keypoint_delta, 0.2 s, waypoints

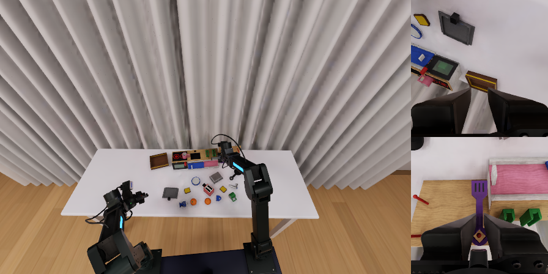R 112 896 646, -7 78 62, -100 -2 -9, 9. L -342 862 377, 20 69 69, -91 38 -13, 20. Camera 1016, 0 73 68, 100 0 0

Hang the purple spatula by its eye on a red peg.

R502502507490501498508501500 L500500500496502499504498500
